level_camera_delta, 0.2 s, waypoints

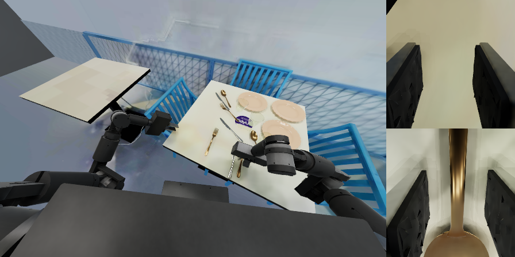R 271 584 200, 7 98 16, -92 0 39, 25. L -115 562 394, 72 64 25, 61 -76 21, 24. Base. Head 6 54. Camera 603, 0 82 57, 100 0 0

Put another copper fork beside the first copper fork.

R503478500500501499499 L500500500500500500501 B500500500 E500499
